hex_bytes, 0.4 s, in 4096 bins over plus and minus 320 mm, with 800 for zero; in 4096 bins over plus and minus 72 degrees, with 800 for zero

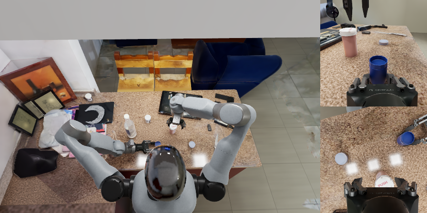R 110 1136 566, 0 100 0, -98 0 21, 81. L -10 1256 480, 89 41 21, 23 0 -97, 41. Camera 1272, 0 84 55, 100 0 0

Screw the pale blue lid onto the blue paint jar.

83262086287182C7A434F800800800800800800FFF
